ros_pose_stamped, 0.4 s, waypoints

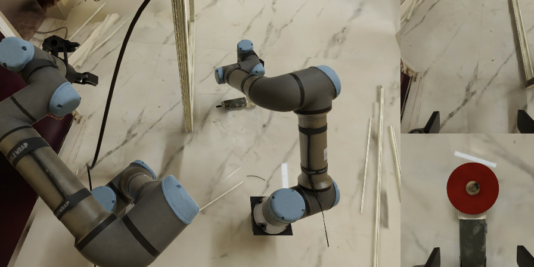R 713 -280 186, 4 -17 -98, -98 -21 0, 87. L 372 393 614, 47 0 -88, -1 -100 0, 88. Camera -179 -26 1272, 47 0 -88, 1 -100 0
right_pose: {position: {x: 0.7132, y: -0.2796, z: 0.1862}, orientation: {x: 0.776, y: -0.624, z: 0.068, w: 0.056}}
right_gripper: {position: 0.0870}
left_pose: {position: {x: 0.3720, y: 0.3926, z: 0.6144}, orientation: {x: 0.970, y: -0.004, z: 0.241, w: 0.001}}
left_gripper: {position: 0.0876}

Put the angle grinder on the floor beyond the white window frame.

right_pose: {position: {x: 0.7137, y: -0.2776, z: 0.1930}, orientation: {x: 0.776, y: -0.624, z: 0.068, w: 0.056}}
right_gripper: {position: 0.0874}
